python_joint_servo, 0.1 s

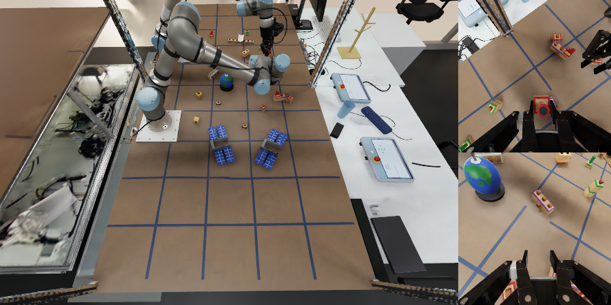R joints 89 -56 84 -112 -64 -125, 666 -142 104, -10 45 -89, 85 50 16, 45. L joints -104 -120 -78 -60 86 22, 685 46 207, 20 -13 -97, -58 -81 -1, 31. Camera 434 -1131 991, -1 49 -87, 100 -1 -1
right.servo_j([1.553, -0.974, 1.466, -1.961, -1.124, -2.183])
right.gripper.move(0.045)
left.servo_j([-1.810, -2.096, -1.355, -1.048, 1.495, 0.377])
left.gripper.move(0.031)

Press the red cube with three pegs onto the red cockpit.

right.servo_j([1.614, -0.748, 1.093, -1.879, -1.374, -2.310])
left.gripper.move(0.000)
